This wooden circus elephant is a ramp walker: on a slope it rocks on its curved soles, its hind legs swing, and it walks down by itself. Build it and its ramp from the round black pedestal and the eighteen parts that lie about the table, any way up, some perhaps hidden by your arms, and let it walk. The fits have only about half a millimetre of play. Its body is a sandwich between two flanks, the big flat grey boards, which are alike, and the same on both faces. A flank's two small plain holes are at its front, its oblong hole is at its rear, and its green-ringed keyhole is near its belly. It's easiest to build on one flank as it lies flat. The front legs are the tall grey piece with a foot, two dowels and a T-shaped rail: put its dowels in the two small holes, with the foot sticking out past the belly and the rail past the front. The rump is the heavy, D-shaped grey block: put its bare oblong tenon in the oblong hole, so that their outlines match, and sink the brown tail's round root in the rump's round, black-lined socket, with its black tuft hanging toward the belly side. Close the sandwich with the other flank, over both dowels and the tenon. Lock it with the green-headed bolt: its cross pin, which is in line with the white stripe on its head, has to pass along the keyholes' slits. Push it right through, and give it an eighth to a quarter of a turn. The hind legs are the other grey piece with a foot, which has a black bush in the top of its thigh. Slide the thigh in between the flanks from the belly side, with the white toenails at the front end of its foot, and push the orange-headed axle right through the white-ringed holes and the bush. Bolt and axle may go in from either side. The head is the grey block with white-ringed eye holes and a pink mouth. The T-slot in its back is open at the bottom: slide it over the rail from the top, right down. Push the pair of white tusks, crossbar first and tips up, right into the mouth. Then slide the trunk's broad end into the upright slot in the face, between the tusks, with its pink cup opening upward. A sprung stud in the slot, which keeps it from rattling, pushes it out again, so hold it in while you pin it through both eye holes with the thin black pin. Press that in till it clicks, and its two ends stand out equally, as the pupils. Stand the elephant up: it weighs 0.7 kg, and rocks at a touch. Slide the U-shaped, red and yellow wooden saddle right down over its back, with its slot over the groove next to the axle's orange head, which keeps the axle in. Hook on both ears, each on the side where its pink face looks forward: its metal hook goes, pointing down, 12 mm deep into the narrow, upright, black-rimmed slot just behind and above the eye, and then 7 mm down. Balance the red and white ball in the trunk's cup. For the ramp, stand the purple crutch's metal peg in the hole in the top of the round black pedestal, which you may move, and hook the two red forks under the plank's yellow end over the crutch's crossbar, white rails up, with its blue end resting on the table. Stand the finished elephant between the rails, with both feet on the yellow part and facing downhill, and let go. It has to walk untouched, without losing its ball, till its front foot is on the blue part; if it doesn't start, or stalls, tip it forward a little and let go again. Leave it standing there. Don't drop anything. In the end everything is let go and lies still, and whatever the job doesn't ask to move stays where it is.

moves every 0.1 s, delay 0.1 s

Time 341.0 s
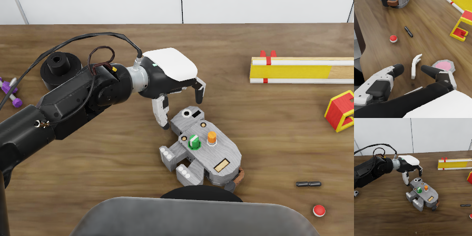C558 R582702326435564542551496586031e568700233 L489702380520596480576497564075e416650325

R501508502499502502500e485506511
R501508502499502502500e483507513
R499507503500502503500
R501506503500501503500
R500504502
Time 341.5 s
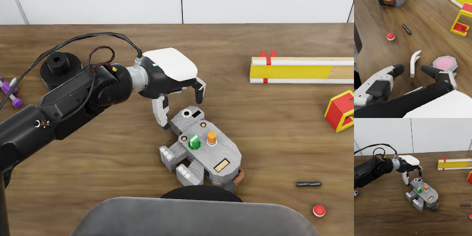C558 R582706326434562542554500584031e563702237 L489702380520596480576497564075e416650325

Re495502505
Re495502505
hold
hold
hold
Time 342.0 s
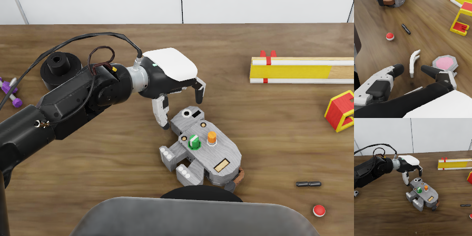C558 R582706327433561543554500584031e561702238 L489702380520596480576497564075e416650325

hold
R497503502
R494506504
R492506504
R492505505
R494503504e489503509
R495503504e488503510
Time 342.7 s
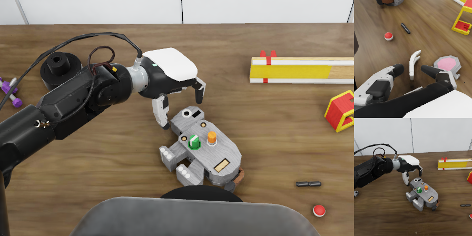C558 R580709328434562542554500584031e558703239 L489702380520596480576497564076e416650325

R494503504
R495504504
R497503502499500501482
R498501501499500500482
R499499501500500500493
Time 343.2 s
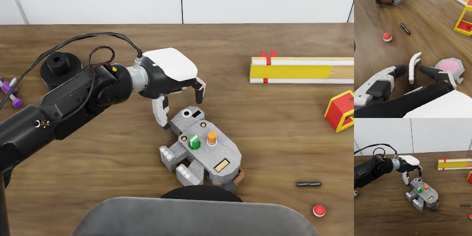C558 R579710329434562542554501584014e555704241 L489702380520596480576497564076e416650325

hold
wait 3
R500500500500500500494
R500500500500500500494
hold
R500500500500500500505
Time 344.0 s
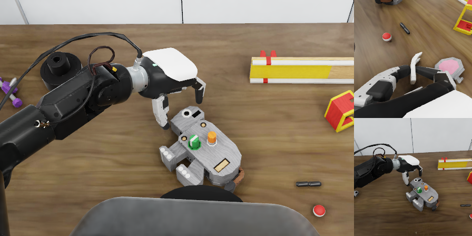C558 R579710329434562542554501584007e555704242 L489702380520596480576497564076e416650325

hold
hold
R500500500500500500496
hold
hold
hold
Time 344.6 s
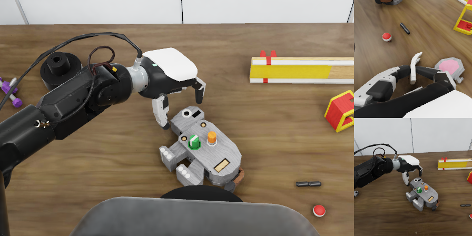C558 R579710329434562542554501584007e556704242 L489702380520596480576497564076e414649324

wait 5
R500490500 L488493493
R500480501 L477485486
R500474502 L470482484499500501500
R499471511504498497499 L468482485
R497469519506496497499 L470481484
R496468524507495497499 L470481484
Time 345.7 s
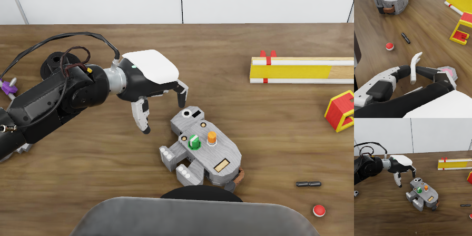C558 R578701331433561542553500585007e559704246 L478696374519596479577499564076e404646320

R492472529507493496499 L470481484
R489477532507493496499 L470481483
R486479534507492496499e502497535 L469481483
R491487522505495498499e499498524 L479488490
R490489523504496498499 L490495496
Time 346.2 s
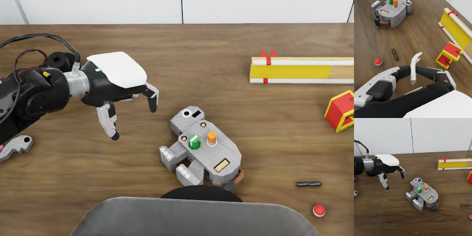C558 R573689346432560542543487589007e564702260 L463687366519596480576499565076e391640313

R486491527503495498499 L499499498
R480487534504492498499 L501500498
R487489523503495498499
R486492522502496498499
R482493526501495498499
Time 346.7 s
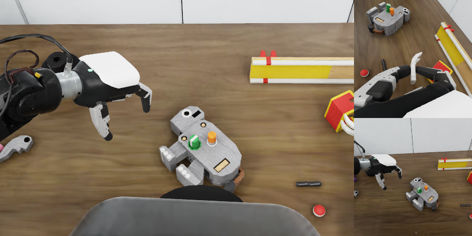C558 R568686356430560538535483592007e564701271 L463687366519596479576499565076e390639312

R476491531501493499499
R483492522502495499499
R482494520501496499499
R478497523499495499499
R471495528499494500499
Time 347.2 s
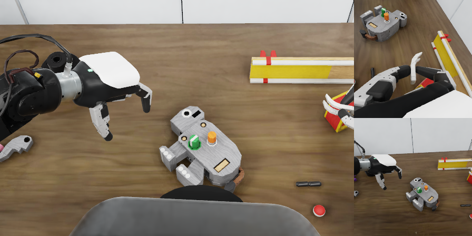C558 R559684368428561532527483595007e562698281 L463687366519596479576499564076e390639312

R480495519500496500499e487493521
R479496518500496500499e484494519
R474498520499495500499
R468499523498495500499
R477498515500496500499
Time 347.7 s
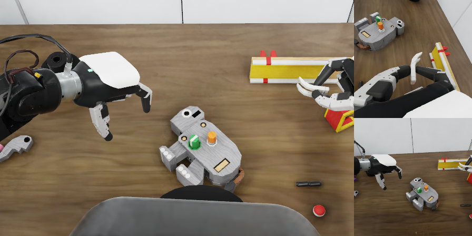C558 R548683378426562525521485597007e557695290 L463686366519596479576499564076e390639312

R475499514500496500499
R472501516499496500499
R466502519498496500499
R474500512499497500499e479493513
R475501511499497500499e478494510
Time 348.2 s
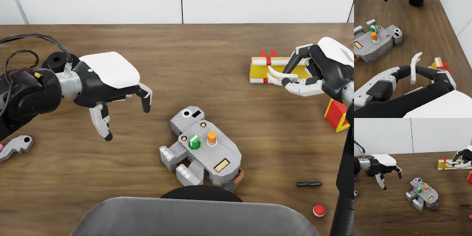C558 R535684385425563520515486598007e550692297 L463686366519596479576499564076e390639312

R470503512499497501499
R464505514498496501499
R475503509499497501499
R474503509
R471506511499498500499
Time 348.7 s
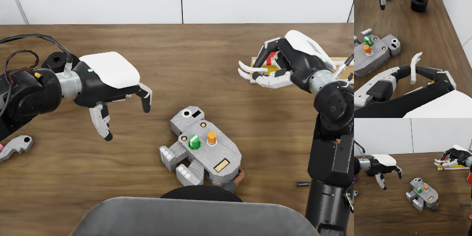C558 R524685389423562516511489599007e542689301 L463686366519596479576499564076e390639312

R463507511498497500499
R472504507499497500499
R473504507
R471508509500499500499
R465510509499498500499
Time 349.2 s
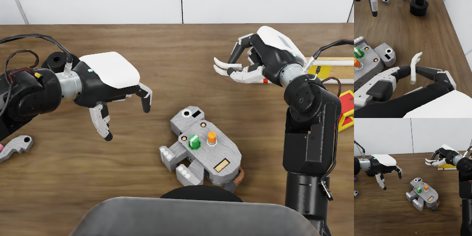C558 R511688395422562514510490599007e535686303 L463686366519596479576499564076e390639312

R472507505499497500499
R473506506
R471509508499499500499
R464512509
R473508505
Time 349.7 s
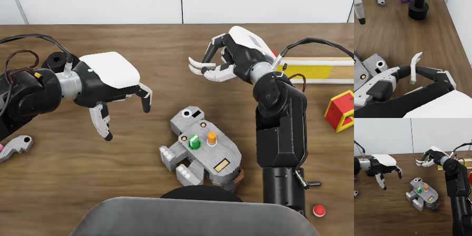C558 R498692399422561511508492599007e529684305 L463686366519596479576499564076e390639312

R474509505500498500499
R472513507
R467515508
R474511504499498500499
R482513503
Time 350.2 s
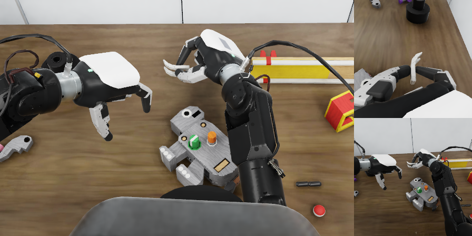C558 R483699402422561509505493600007e523680307 L463686366519596479576499564076e390639312

R488516503
R490518502e505497505
R492516501e506498505
R495514502
R498510502
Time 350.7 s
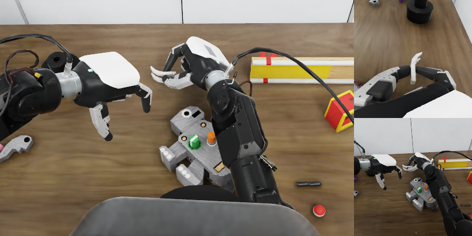C558 R479705403421561509505492600007e523678309 L463686366519596479576499564076e390639312

R498508501
R499507500
R500507500
R500508500
R501508501
